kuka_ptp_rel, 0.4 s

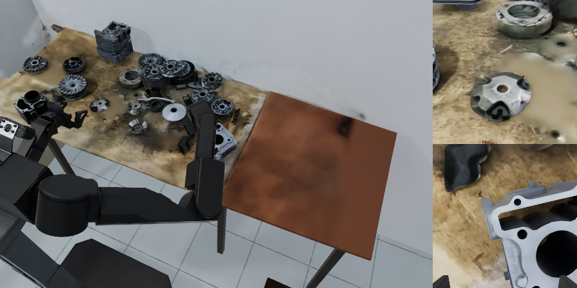R joints -52 45 39 -81 -63 34 89, 514 -300 184, 25 15 -96, 80 -59 12, 63. L joints -1 -6 2 113 5 0 -42, 449 239 122, 94 2 -33, 1 -100 -3, 99. Camera -202 -692 1189, 55 25 -80, 42 -91 0

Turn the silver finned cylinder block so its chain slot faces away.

R: PTP_REL {A1 -16.19, A2 -1.17, A3 25.05, A4 14.66, A5 -11.02, A6 12.48, A7 0.11}
R: GRIP(62.4)
